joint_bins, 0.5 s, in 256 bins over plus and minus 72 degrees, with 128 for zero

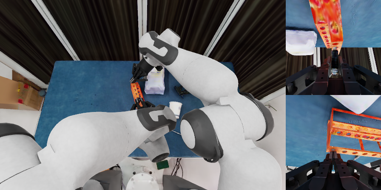R joints 11 46 9 -82 37 110 10, 589 99 110, -38 56 -73, -83 -56 0, 1. L joints -17 12 -23 -147 107 122 -16, 463 53 123, 82 32 -47, -33 94 6, 14. Camera 183 15 879, 38 3 -92, 8 -100 0

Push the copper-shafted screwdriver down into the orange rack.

128 128 128 128 128 128 128 0 125 131 128 123 137 117 110 1
